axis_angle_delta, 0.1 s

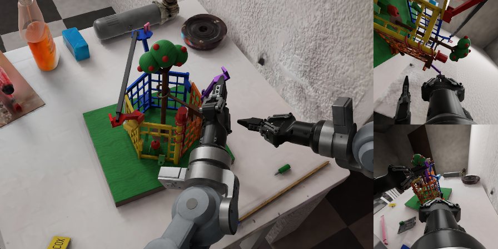R 472 -178 142, 73 54 -42, 49 -84 -23, 0. L 511 -128 261, 85 -52 4, 19 38 90, 5. Camera 66 184 845, 51 -28 -81, -38 -92 8

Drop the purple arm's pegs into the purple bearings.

right position: 0.0 0.0 0.0
left position: -0.5 -1.0 -0.6; rotation: 0.89 -0.46 0.00 9.1; gripper: 0.0
